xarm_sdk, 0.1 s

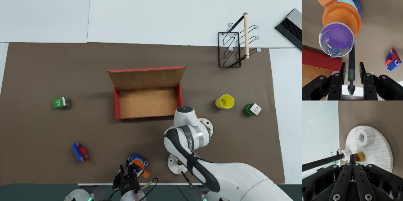R 247 -167 34, -79 -5 -61, 61 3 -79, 0. L 269 108 164, 43 29 -86, -56 83 0, 31. Camera 458 11 882, 15 -2 -99, 1 -100 2
right.set_servo_cartesian([246.6, -167.1, 34.4, -127.6, 0.2, 93.4])
right.set_gripper_position(0)
left.set_servo_cartesian([268.7, 107.8, 164.2, -179.8, 30.9, -145.7])
left.set_gripper_position(296)

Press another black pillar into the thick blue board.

right.set_servo_cartesian([247.5, -169.1, 24.4, -128.0, 0.3, 93.3])
right.set_gripper_position(1)
left.set_servo_cartesian([267.0, 105.7, 165.3, -180.3, 30.3, -145.8])
left.set_gripper_position(287)
